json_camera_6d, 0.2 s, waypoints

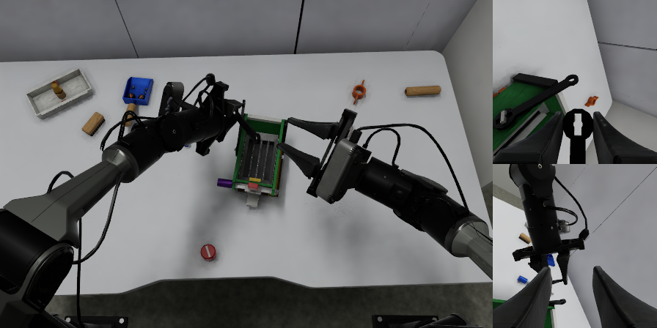R 71 -46 637, -86 -43 26, 35 -88 -32, 38. L -29 -103 789, 51 -31 80, 29 -82 -50, 29. Camera 853, -1 -40 -92
{"right": {"position": [0.071, -0.046, 0.637], "rotation": [-0.366, 0.187, -0.912, 0.347, -0.882, -0.320], "gripper": 0.038}, "left": {"position": [-0.029, -0.103, 0.789], "rotation": [-0.809, -0.489, 0.325, 0.294, -0.816, -0.498], "gripper": 0.029}}

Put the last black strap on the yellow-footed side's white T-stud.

{"right": {"position": [0.072, -0.029, 0.631], "rotation": [-0.370, 0.306, -0.877, 0.229, -0.885, -0.405], "gripper": 0.038}, "left": {"position": [0.001, -0.084, 0.738], "rotation": [-0.687, -0.465, 0.559, 0.254, -0.873, -0.416], "gripper": 0.000}}
